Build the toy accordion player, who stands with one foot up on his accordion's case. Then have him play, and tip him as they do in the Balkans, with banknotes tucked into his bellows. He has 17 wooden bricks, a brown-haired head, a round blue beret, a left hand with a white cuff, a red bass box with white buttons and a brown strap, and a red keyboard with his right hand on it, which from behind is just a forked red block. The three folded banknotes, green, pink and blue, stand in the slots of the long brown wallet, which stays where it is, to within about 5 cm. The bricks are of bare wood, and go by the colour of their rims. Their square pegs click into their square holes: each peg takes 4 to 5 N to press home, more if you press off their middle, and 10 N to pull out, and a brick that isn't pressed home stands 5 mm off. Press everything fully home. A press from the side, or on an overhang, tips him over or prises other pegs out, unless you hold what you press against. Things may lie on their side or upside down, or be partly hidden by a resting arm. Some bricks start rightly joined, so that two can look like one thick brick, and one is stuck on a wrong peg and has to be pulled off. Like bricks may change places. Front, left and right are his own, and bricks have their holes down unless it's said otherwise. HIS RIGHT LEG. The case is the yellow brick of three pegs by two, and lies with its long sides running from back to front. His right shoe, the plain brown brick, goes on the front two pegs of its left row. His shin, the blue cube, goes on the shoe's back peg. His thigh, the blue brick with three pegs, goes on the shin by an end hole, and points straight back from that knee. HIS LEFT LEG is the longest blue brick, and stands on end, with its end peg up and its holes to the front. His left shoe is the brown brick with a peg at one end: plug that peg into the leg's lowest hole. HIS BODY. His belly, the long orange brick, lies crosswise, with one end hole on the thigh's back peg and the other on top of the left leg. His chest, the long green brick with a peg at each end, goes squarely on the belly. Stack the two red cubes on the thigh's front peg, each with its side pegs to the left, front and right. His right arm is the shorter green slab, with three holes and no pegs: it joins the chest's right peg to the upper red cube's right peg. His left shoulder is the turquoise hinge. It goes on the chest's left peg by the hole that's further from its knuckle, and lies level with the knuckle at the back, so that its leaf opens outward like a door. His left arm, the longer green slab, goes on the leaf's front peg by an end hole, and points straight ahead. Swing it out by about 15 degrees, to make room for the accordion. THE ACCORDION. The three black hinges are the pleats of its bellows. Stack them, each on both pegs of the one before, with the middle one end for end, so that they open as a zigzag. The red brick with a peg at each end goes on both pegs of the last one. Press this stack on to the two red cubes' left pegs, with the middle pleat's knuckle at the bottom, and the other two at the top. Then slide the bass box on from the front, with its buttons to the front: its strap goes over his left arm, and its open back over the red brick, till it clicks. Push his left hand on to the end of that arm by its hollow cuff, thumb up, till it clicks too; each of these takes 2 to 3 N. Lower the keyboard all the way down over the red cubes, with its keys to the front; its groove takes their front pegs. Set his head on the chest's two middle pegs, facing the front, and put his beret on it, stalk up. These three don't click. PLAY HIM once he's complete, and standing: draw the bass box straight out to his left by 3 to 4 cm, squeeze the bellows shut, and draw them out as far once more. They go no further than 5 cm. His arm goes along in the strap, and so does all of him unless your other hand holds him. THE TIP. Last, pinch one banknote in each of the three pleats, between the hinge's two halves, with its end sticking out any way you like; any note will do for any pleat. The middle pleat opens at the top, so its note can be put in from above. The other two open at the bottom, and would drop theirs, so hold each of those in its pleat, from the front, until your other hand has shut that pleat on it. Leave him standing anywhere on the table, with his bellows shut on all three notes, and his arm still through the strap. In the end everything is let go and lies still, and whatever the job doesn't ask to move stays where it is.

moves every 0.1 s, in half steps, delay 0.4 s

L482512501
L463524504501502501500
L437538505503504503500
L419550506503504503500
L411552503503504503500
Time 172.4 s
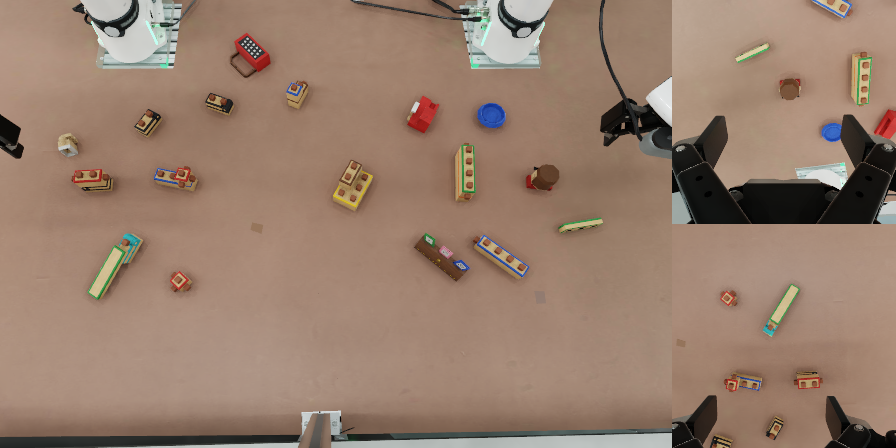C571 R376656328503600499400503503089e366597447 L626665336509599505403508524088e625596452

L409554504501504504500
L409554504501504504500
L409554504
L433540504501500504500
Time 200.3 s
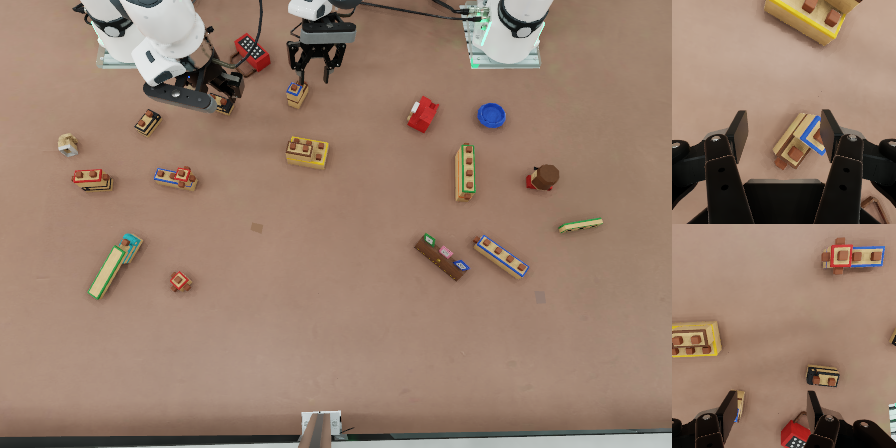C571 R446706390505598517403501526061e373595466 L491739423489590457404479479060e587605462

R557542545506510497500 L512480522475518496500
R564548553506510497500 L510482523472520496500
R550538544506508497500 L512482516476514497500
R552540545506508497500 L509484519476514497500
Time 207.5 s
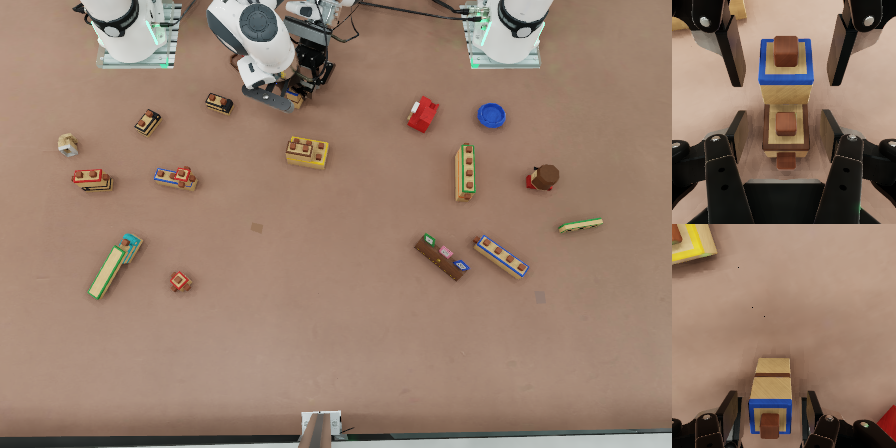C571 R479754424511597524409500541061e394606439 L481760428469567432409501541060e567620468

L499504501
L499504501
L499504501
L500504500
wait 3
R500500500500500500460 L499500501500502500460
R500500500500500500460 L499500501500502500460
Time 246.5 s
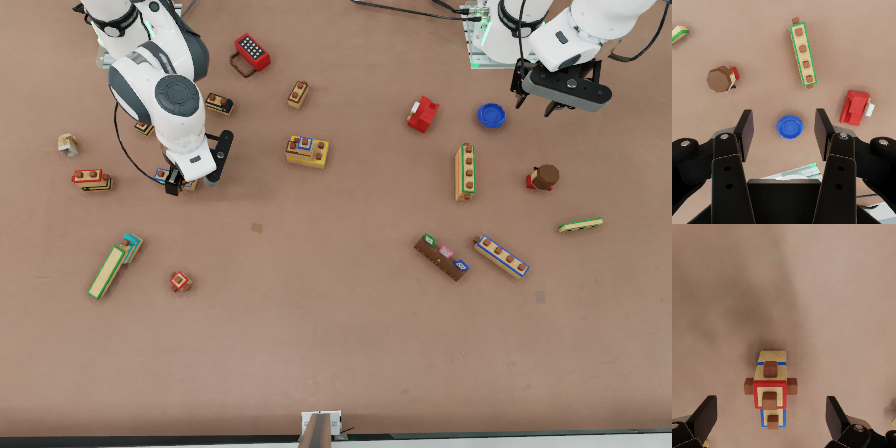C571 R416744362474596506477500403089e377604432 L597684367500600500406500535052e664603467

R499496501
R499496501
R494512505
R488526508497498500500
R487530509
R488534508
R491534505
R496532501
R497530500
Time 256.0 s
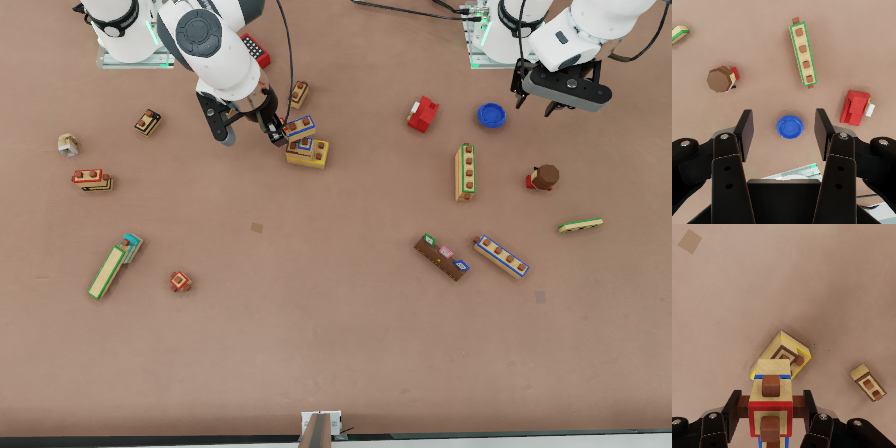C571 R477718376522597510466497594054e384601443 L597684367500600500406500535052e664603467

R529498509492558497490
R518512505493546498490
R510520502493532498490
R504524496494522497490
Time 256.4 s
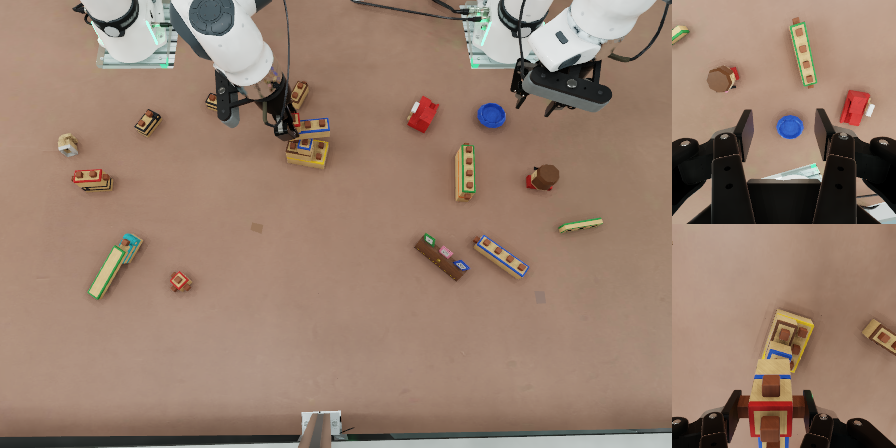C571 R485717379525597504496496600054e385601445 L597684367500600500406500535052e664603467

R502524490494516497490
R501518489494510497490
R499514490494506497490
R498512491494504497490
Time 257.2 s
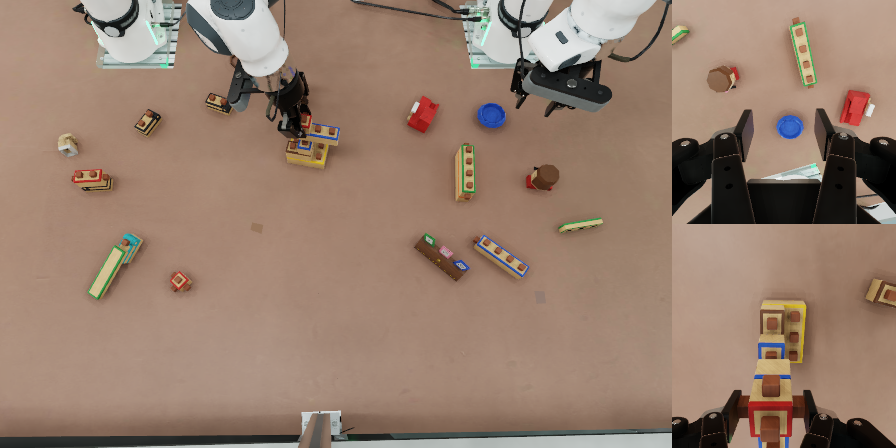C571 R488722381524597498519497598054e387602443 L597684367500600500406500535052e664603467

R496502493493502495490
R496498493492502497490
R495496491492502497490
R493494493493502498490
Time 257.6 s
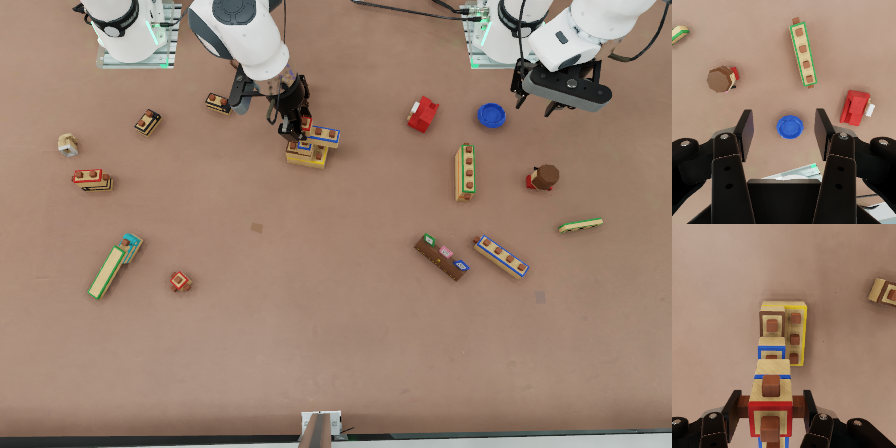C571 R489725381524597498519497598054e388602442 L597684367500600500406500535052e664603467

R493494493494502497490
R493494493494502497490
R493494493494502497490
R493494493494502497490
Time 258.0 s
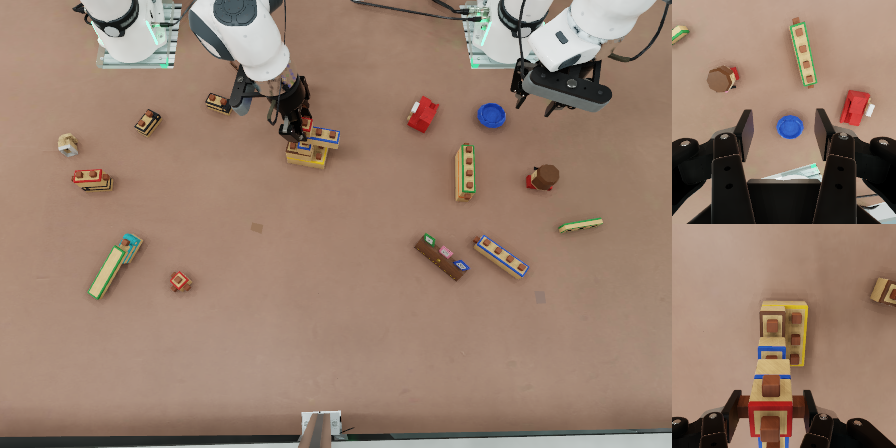C571 R489725381524597498519498598054e388603442 L597684367500600500406500535052e664603467

R493494493494502497490
R493494493494502497490
R493494495
R493494498
R493494501
R493492501
R493492501
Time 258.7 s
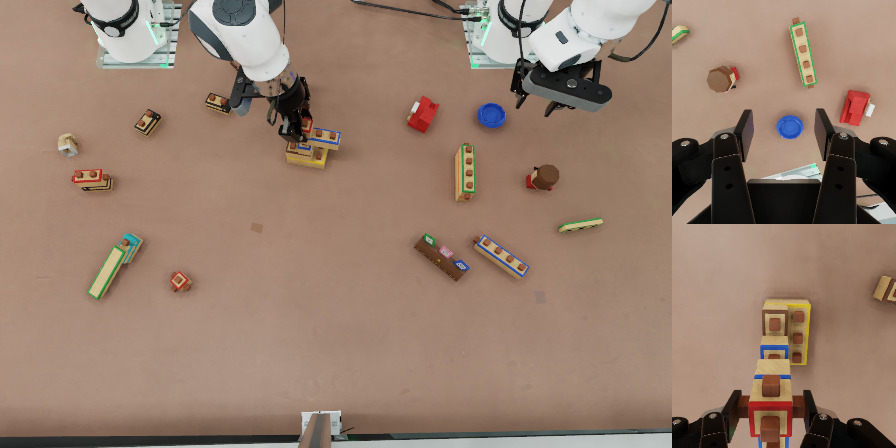C571 R489725380525597496520499598054e388603442 L597684367500600500406500535052e664603467

R496494501
R496494501
R496496501
R497498500
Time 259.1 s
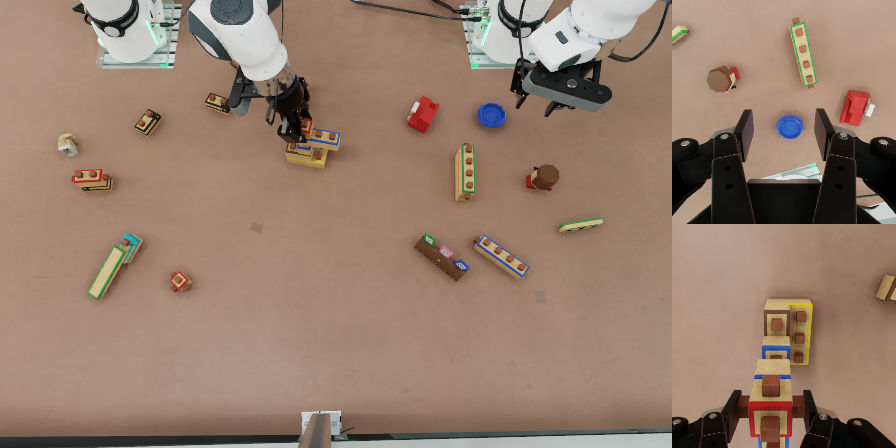C571 R489725380525597495520499598054e388602443 L597684367500600500406500535052e664603467

hold
hold
hold
hold
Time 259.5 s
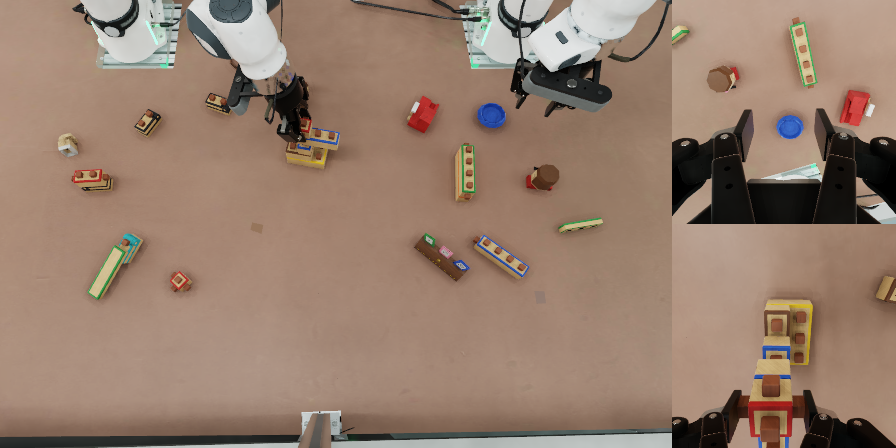C571 R488725380525597495520500598054e388602443 L597684367500600500406500535052e664603467

hold
R499502501
R499506501
R500508503
R500510503
R501510501
R501510501
R503508500
R504508499
R504508499
R504506499
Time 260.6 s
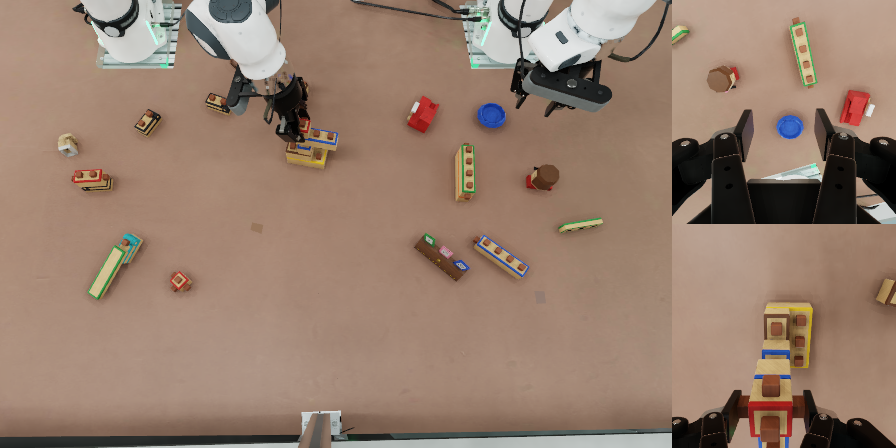C571 R487726380525597495520500598054e388602443 L597684367500600500406500535052e664603467

R506506500
R506506500
R507506499
R507506499
R507506499
R507506499
R506506500
R506506500
R506506500
R504506499
R504506499
R504506499
R504506499
R504506499
R504506499
R504504499
R504502499
R503500497
R503498497
R503498497
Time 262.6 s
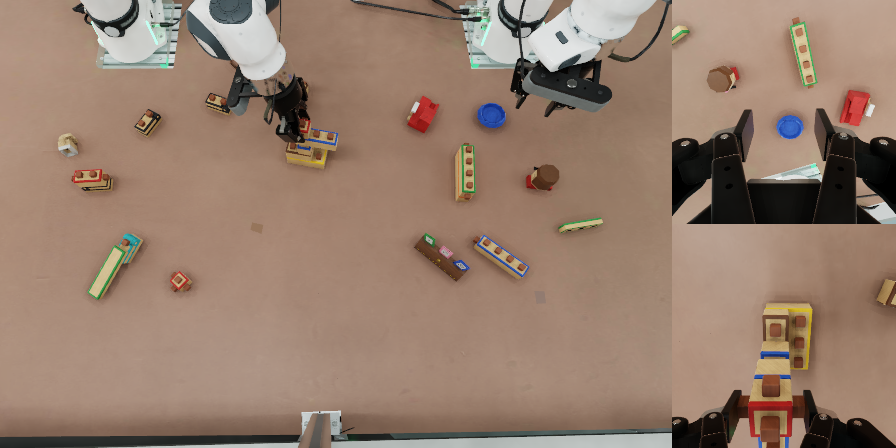C571 R488727380525597495520500598054e388602443 L597684367500600500406500535052e664603467

R503498497
R503498497
R503498497
R506498497
R506498497
R506498497
R506498497
R506498497
R506498497
R503498497
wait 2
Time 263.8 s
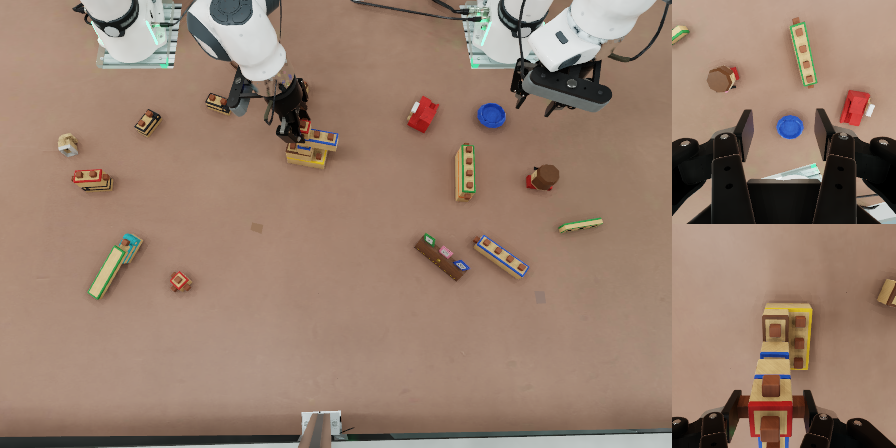C571 R488727380525597495520500598054e388603442 L597684367500600500406500535052e664603467

hold
hold
hold
R497502503503500503490
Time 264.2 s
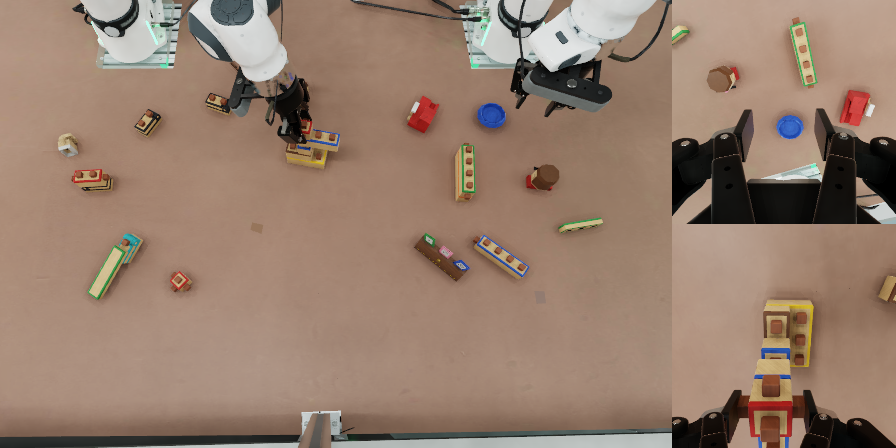C571 R489727380526597495520500598054e388603442 L597684367500600500406500535052e664603467

R496502504
R496502504
R497502503
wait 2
R497504503
R497508503
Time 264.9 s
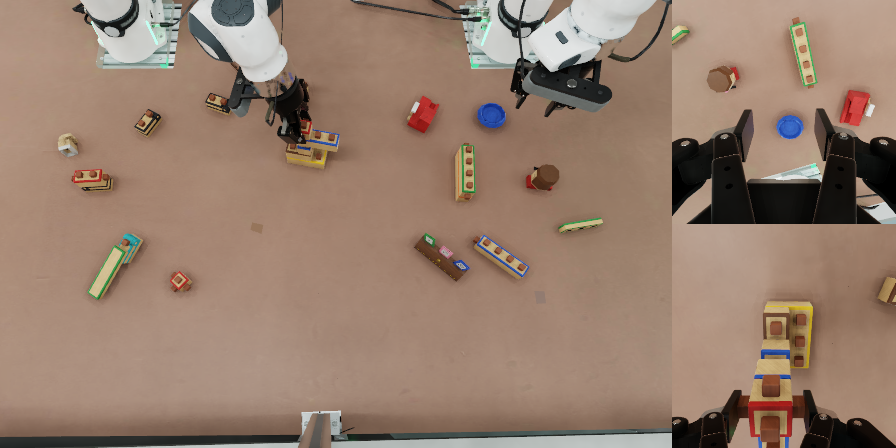C571 R488727380525597495520500598054e389603442 L597684367500600500406500535052e664603467

R499510501
R499512501
R499514501499500499490
R499516501
R500514500
R500510500
R497518503500500500490
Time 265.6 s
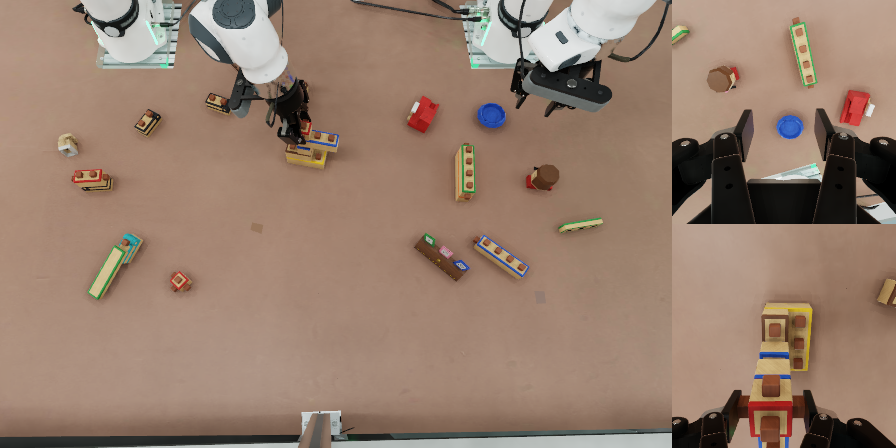C571 R488728380524597496520499598054e389603441 L597684367500600500406500535052e664603467

R493526507
R491536508501500501490
R488542511503498503490
R485548513
R482552516506498503490
R482552516506498503490
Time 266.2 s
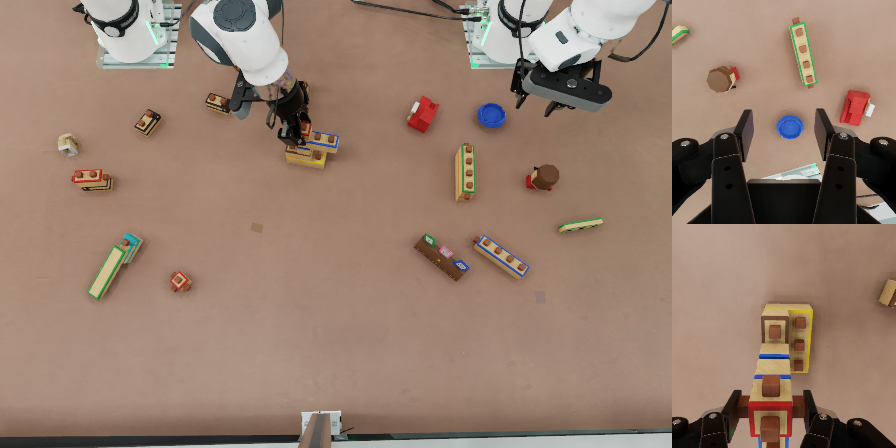C571 R488730380524597496520499598054e389604441 L597684367500600500406500535052e664603467

R482552516506498503490e517510492
R487540512503500503490e514506498
R491526508503500500490
R494514505501500499490
R499502501502500496490
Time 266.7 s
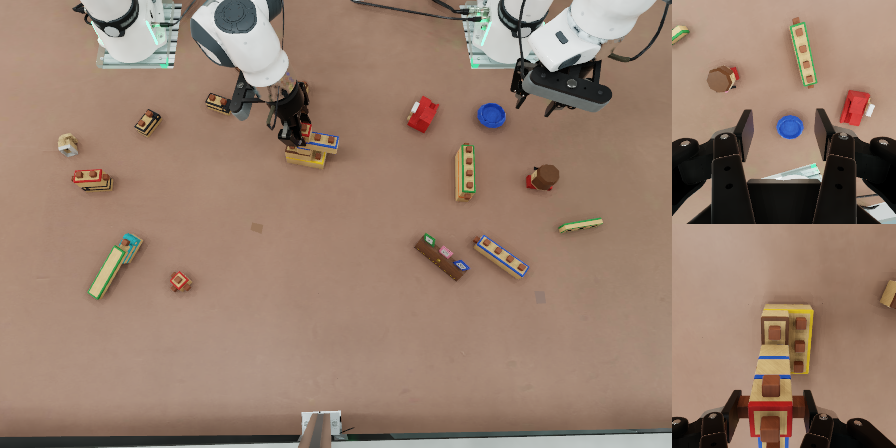C571 R488730380524597496520499598054e390604441 L597684367500600500406500535052e664603467

R499502501
R499504501
R499504501
R499504501
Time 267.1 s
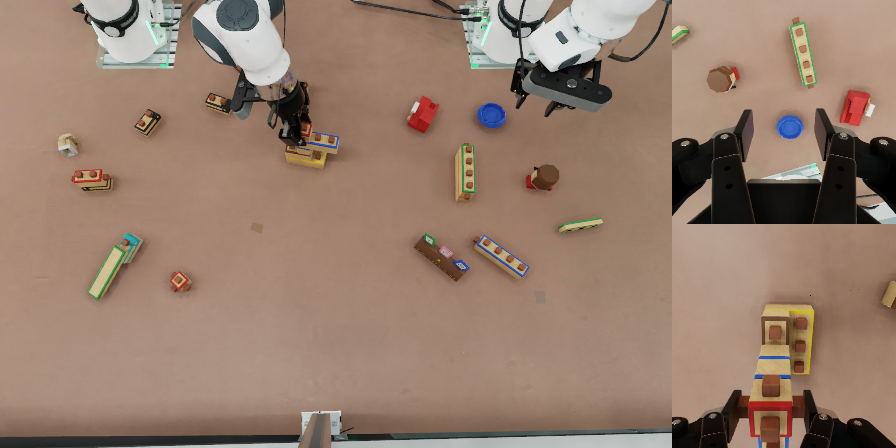C571 R488730380523597495519500598054e390604441 L597684367500600500406500535052e664603467

R499504501
R499504501
R499504501
R496504501
R497504503
R498504504
R498504504
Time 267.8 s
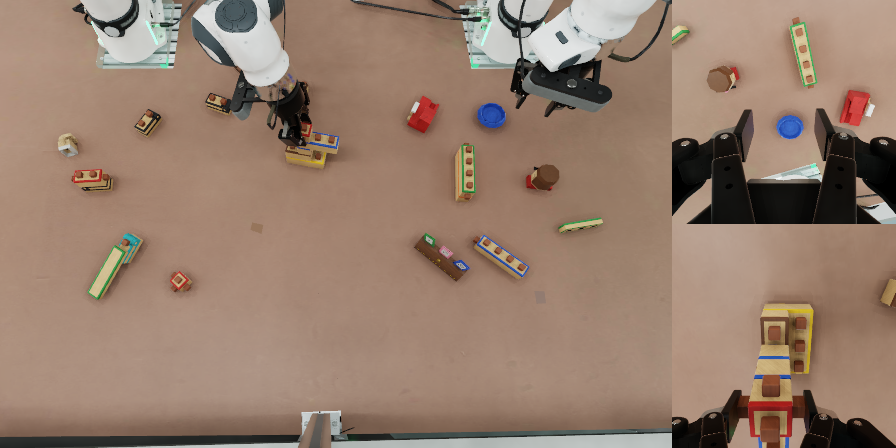C571 R488730380524597496520499598054e390604441 L597684367500600500406500535052e664603467

R497502506
R497502506500500500520
R497502506500500500520
R497502506500500500520
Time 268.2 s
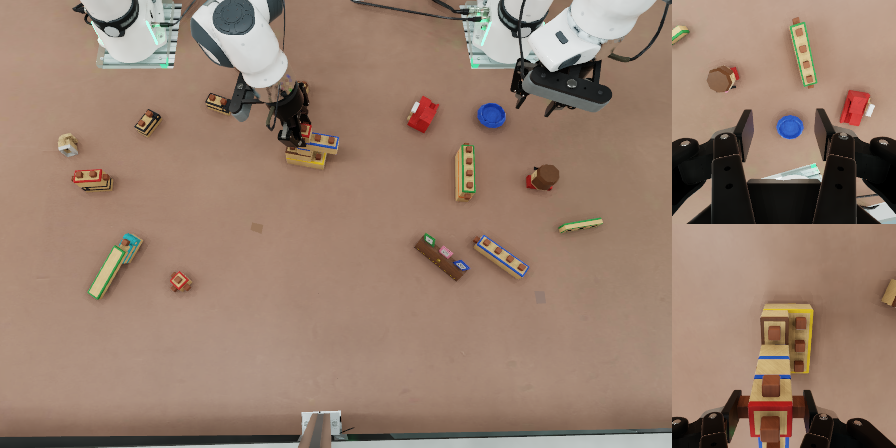C571 R488730380525597496520499598054e390604441 L597684367500600500406500535052e664603467

R497502506500500500513
R497502506
R498500504
R500498506
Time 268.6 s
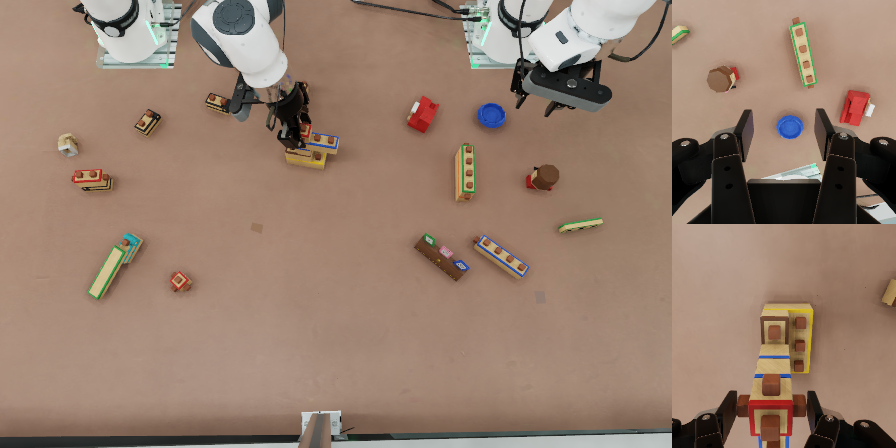C571 R488730380525597496520499598074e390604441 L597684367500600500406500535052e664603467

R501498504
R501498504
R500498503
R500498503
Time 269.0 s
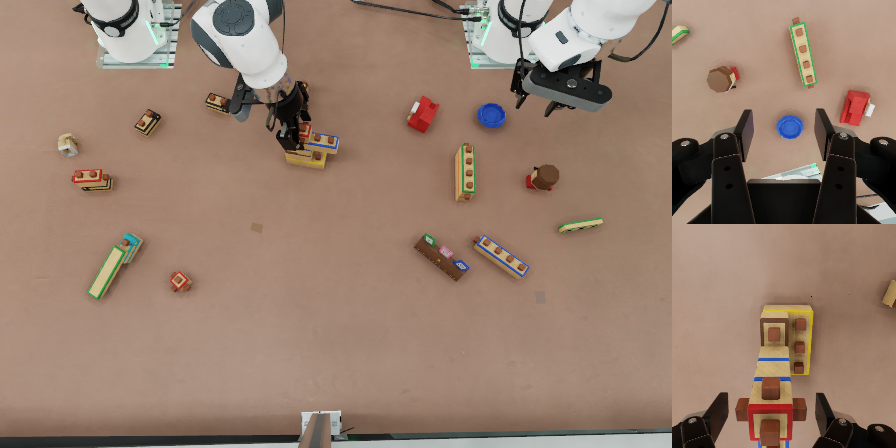C571 R488731380525597496520499598074e390603442 L597684367500600500406500535052e664603467

R494476505
R488456505
R472422499499496501500
R455390492499494501500
R435398473500488503500
R420420456501482504500
R415448445500478506500
R437474457503482506500
R446490455503482506515
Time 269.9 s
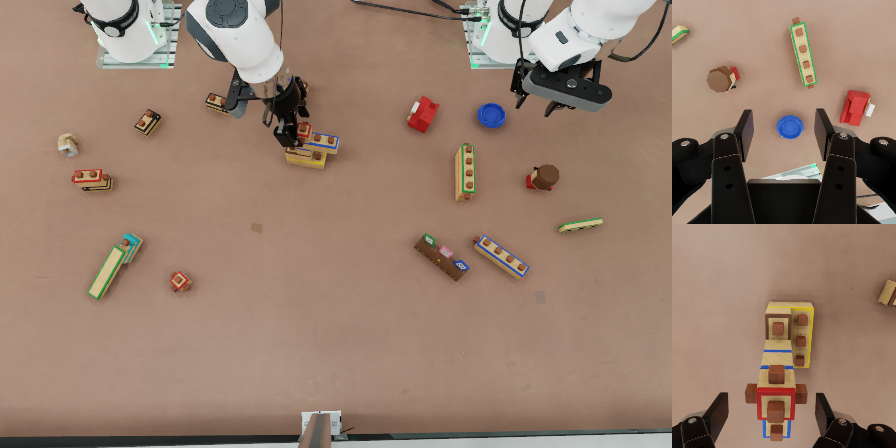C571 R485722378526596496517499599074e387601445 L597684367500600500406500535052e664603467

R451498452504480504515
R446500441504476504514
R460500450504482502500
R459506443504480502500
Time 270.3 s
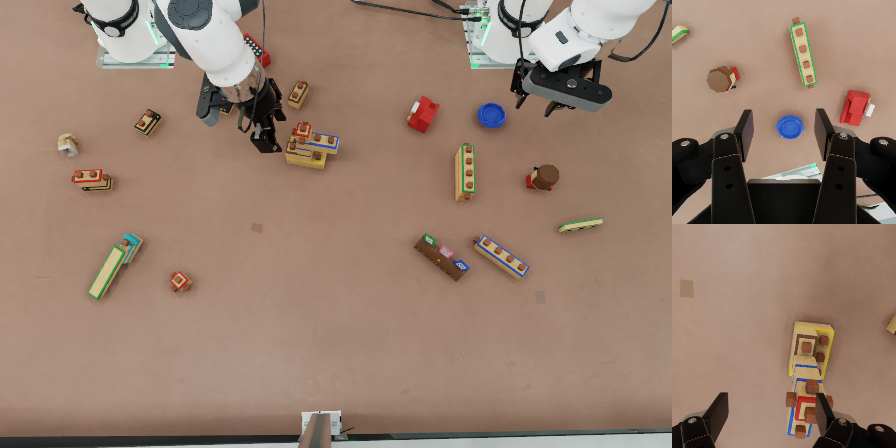C571 R474717370524597497508501600074e382599447 L597684367500600500406500535052e664603467

R460512441506478503500
R454514434506476503500
R466510445507482502500
R462510440506482500500
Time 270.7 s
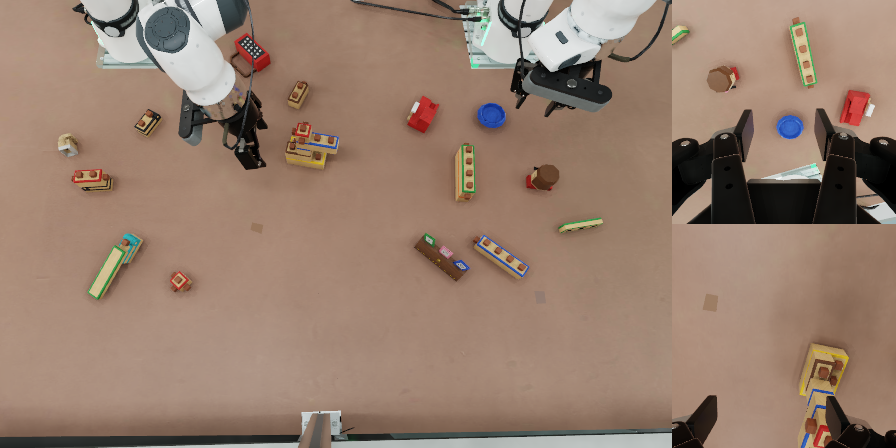C571 R466718362524597499497502600088e381600444 L597684367500600500406500535052e664603467

R461510439506478500500
R454512431506476500500
R466508445506482500500
R462508440506480500500
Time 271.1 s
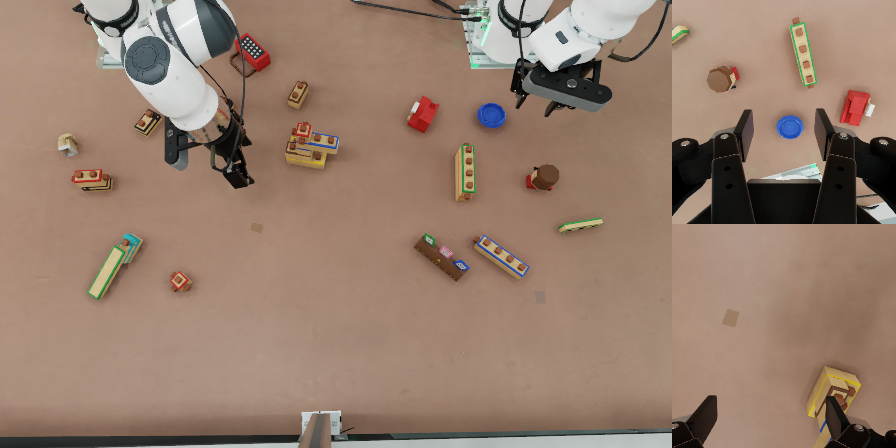C571 R459721353522597502487501599088e381602439 L597684367500600500406500535052e664603467

R461510439506478500500
R452512430504474502500
R462508443504480502500
R458510438504480502500
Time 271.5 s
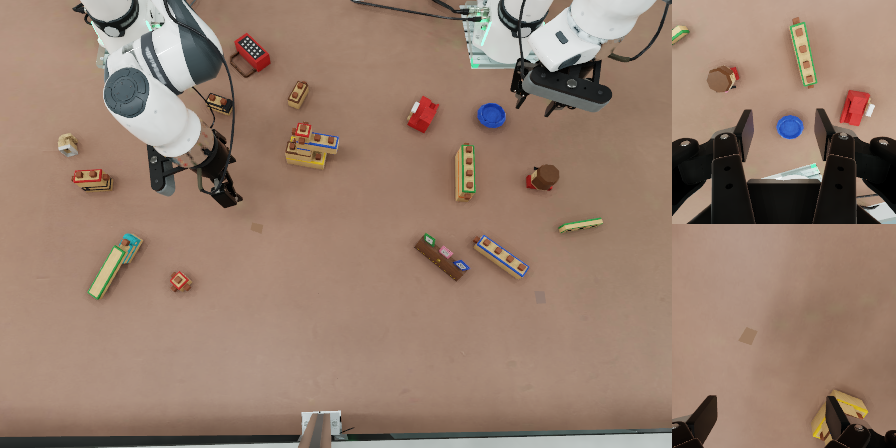C571 R451723345522597505477501597088e381604433 L597684367500600500406500535052e664603467

R455512435504478502500
R445512428504474502500
R455510438503480503500
R451512434504480504500
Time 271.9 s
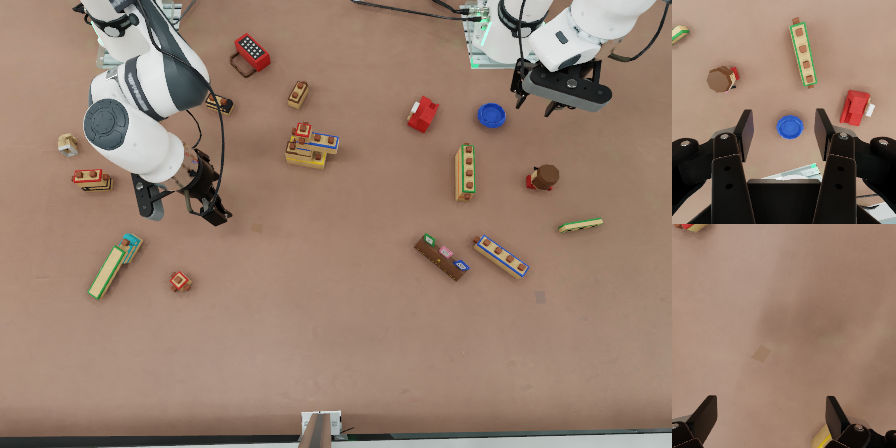C571 R445726336522597507466501594088e380608427 L597684367500600500406500535052e664603467

R447514432503478506500
R440514425503474506500
R449510438503478506500
R445512434504478504500
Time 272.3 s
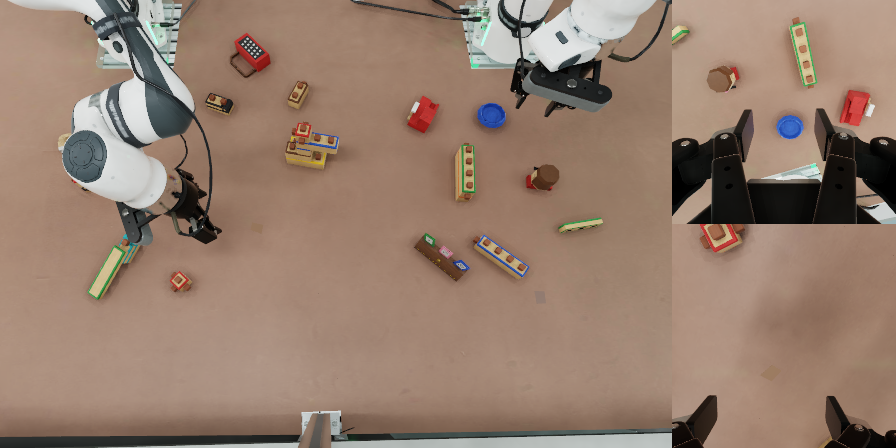C571 R439728328523597510457501590088e379612421 L597684367500600500406500535052e664603467

R443514431504476504500
R436516423504472504500
R447512435503480506500
R444518432503480503500
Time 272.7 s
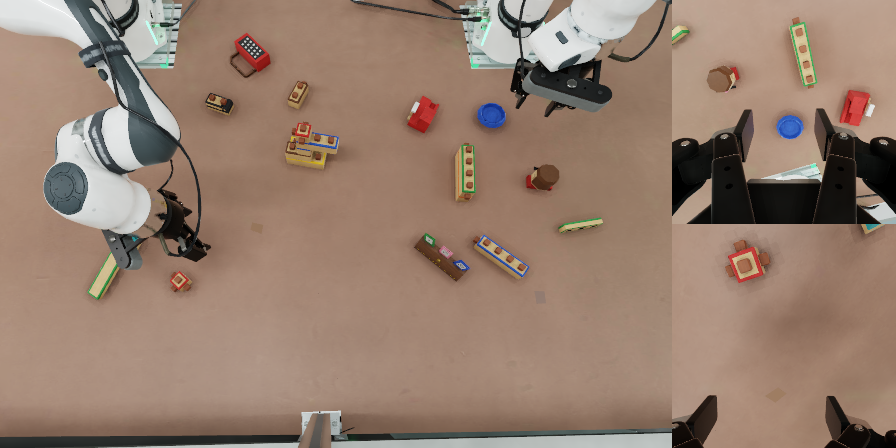C571 R432731319522597512448501585088e378617414 L597684367500600500406500535052e664603467

R443524431503476503500
R436528426503472503500
R446520438503480506500
R450532442503482506500
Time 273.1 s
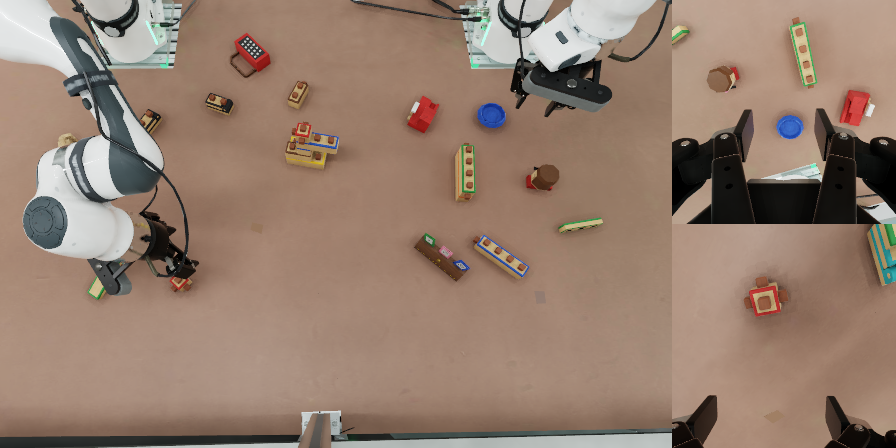C571 R425734311522597515439501579088e377624407 L597684367500600500406500535052e664603467

R459538451503484506500
R461542457504484504500
R466530466504488504500
R473528476503492506500
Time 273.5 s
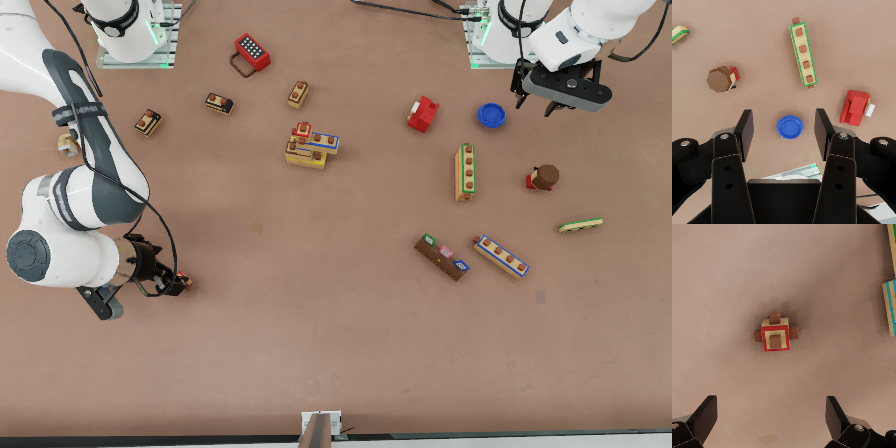C571 R418738303521596517430502572088e375633400 L597684367500600500406500535052e664603467

R478524485503494506500
R483520494501496507500
R483516496501496507500
R485510495500498506500
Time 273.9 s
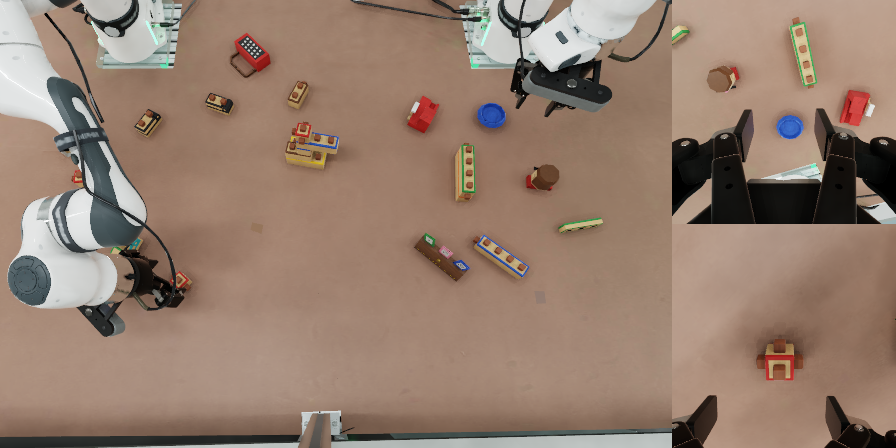C571 R416745298520596519426502567088e375641396 L597684367500600500406500535052e664603467

R486508494500498506500
R488510492498498507500
R489512494498498507500
R490516495498498507500
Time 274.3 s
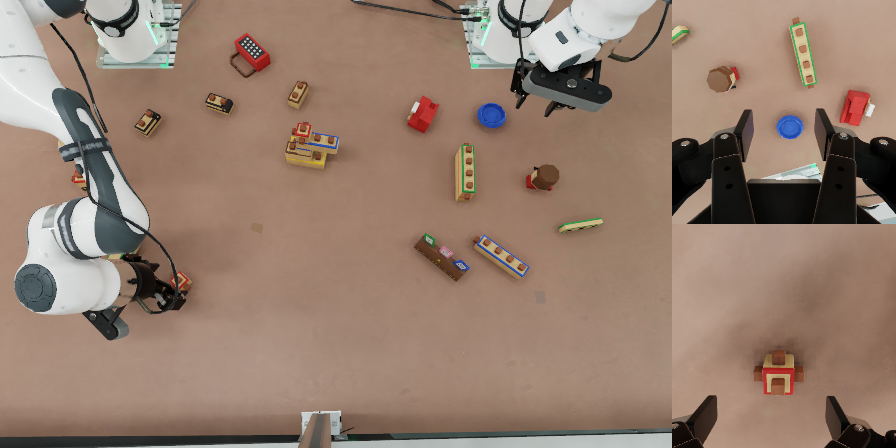C571 R416749299520596521425502566088e375644395 L597684367500600500406500535052e664603467

R489512497500498506500
R487506495500498506500
R486500494500500506500
R486496494498500507500
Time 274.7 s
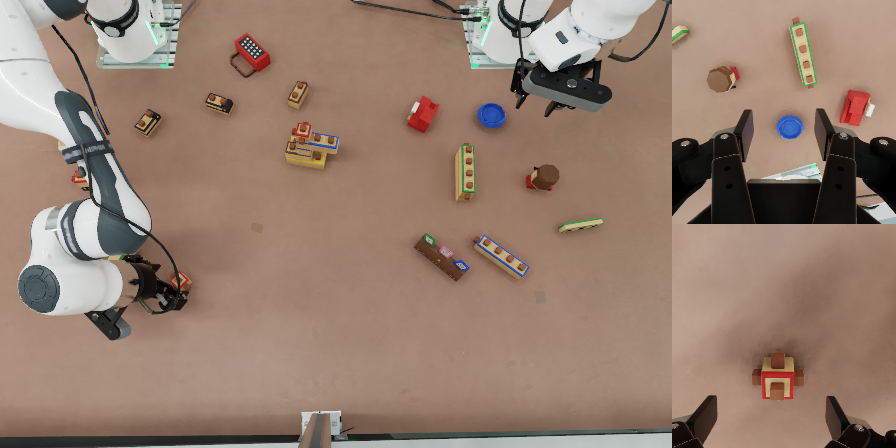C571 R416751299520596521425502566088e375644394 L597684367500600500406500535052e664603467

R488496492498500507500
R486496494498500507500
R486496494498500507500
R486496494498500507500
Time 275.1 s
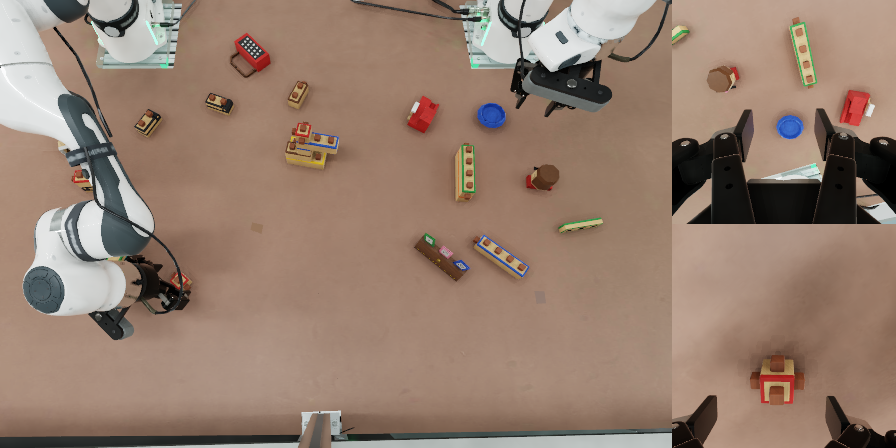C571 R416752299520596521425502566088e375645394 L597684367500600500406500535052e664603467

R486496494500500506500
R486496496500500506500
R486496496500500506500
R486496496500500506500
R486496496500500506500
R486496496500500506500
R489494497
R492494497
R494494497
R497494497
R497494497
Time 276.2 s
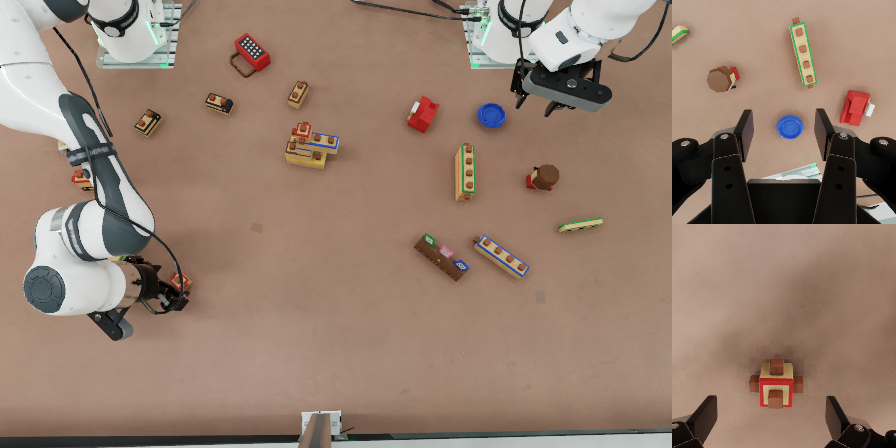C571 R415752299518596520424501565088e375645394 L597684367500600500406500535052e664603467

R499494499
R499496499
R499496499
R499496499
R499496499
R497496497
R499496499
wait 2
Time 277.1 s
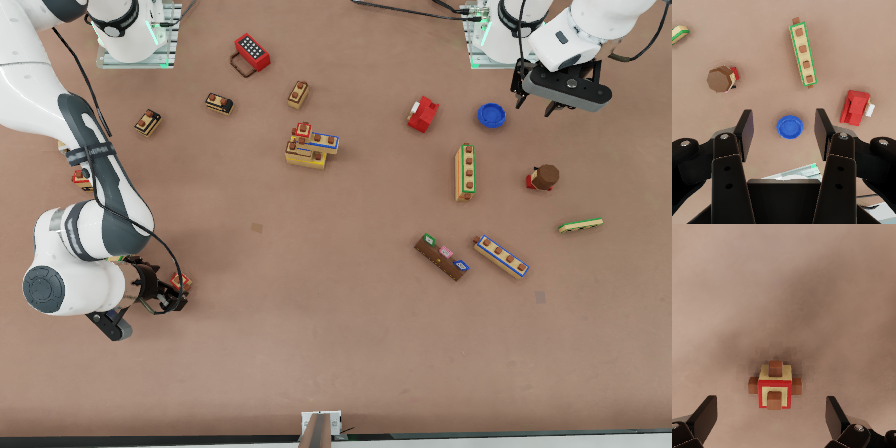C571 R415752298518596520424501565088e375645394 L597684367500600500406500535052e664603467

hold
hold
R502516509
R505530512499500501500
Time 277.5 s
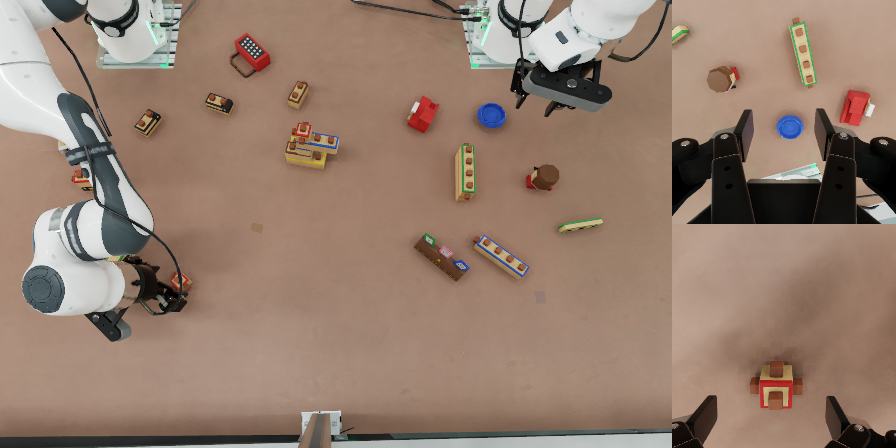C571 R415752298518596520425501566088e375645394 L597684367500600500406500535052e664603467

R506534513
R508538512
R508536512
R507532510
R504528510
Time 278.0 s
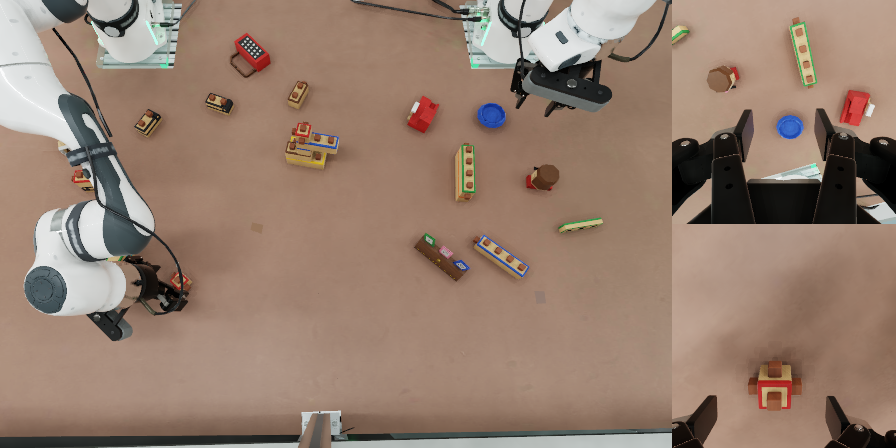C571 R415753299518596520425500566088e375646394 L597684367500600500406500535052e664603467

R502520509
R502520509
R502520509
R504522507
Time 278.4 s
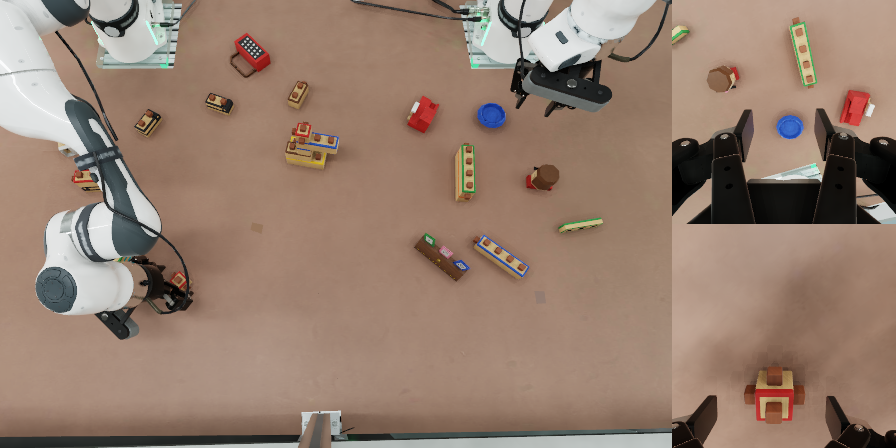C571 R416758300518596521425500566088e375647393 L597684367500600500406500535052e664603467

R504522507
R503518506
R503512506
R501508504
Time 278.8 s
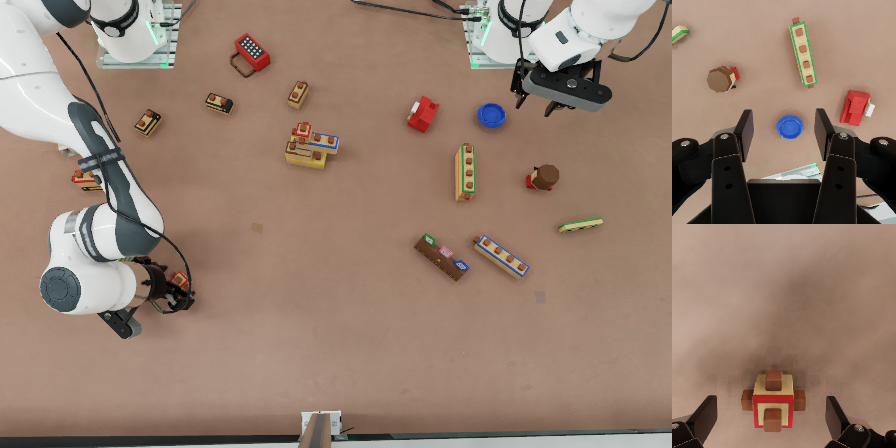C571 R416760300518596521425500566088e375648393 L597684367500600500406500535052e664603467

R501506504
R501506504
R501506504
R500506506
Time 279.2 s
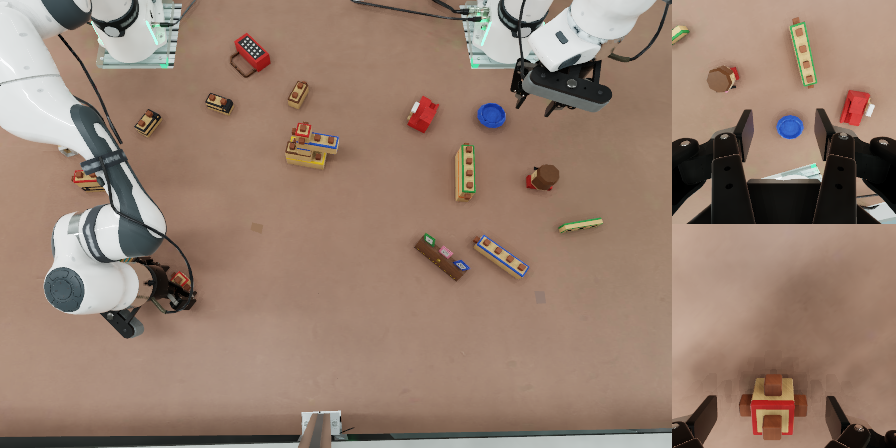C571 R416761300518596521425500566088e375648393 L597684367500600500406500535052e664603467

R500504506
R498502507
R495498507
R494496505
R494496505
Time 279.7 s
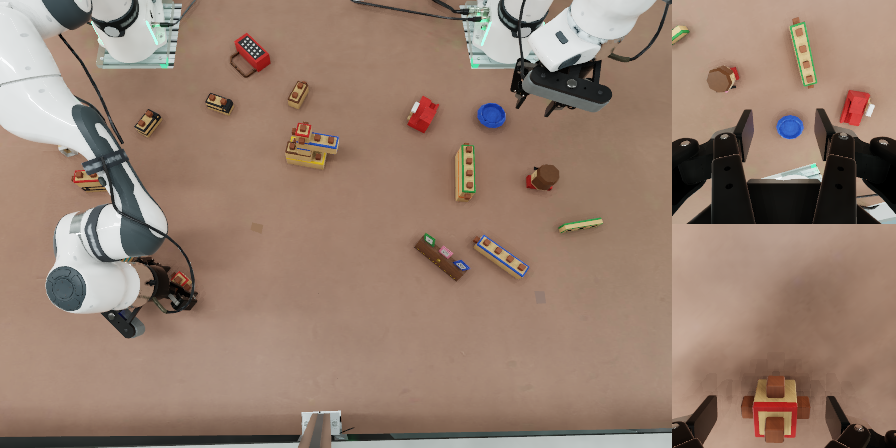C571 R417762300518596520425501566088e375648393 L597684367500600500406500535052e664603467

R494496505
R494496505
R494496505
R494494505
R494494505
R494492503
R496494501
R496496501
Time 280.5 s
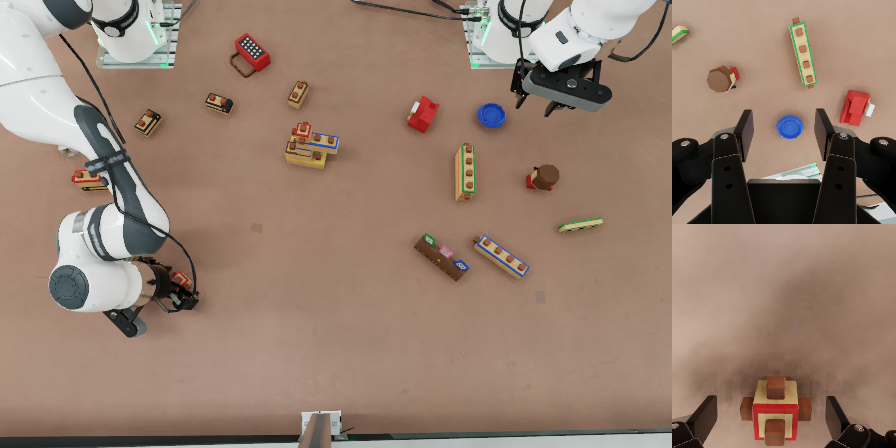C571 R417763301518596519425501566088e376648393 L597684367500600500406500535052e664603467

R497498503
R497498503
R497498503
R499496501
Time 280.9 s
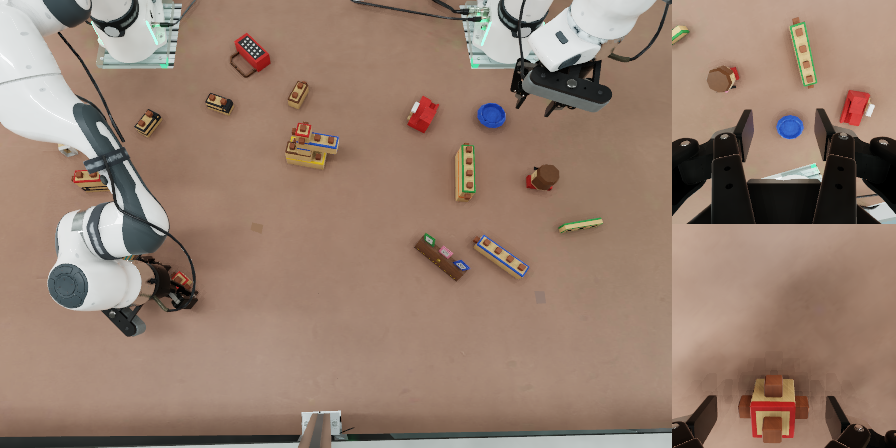C571 R417762301518597519425501566088e376647393 L597684367500600500406500535052e664603467

R497496500
R497496500500500503460
R497496500500500503460
R499496501501500501460
R499496501501500501460
R497496500501500501460
R497498503501500501460
R497498503501500501460
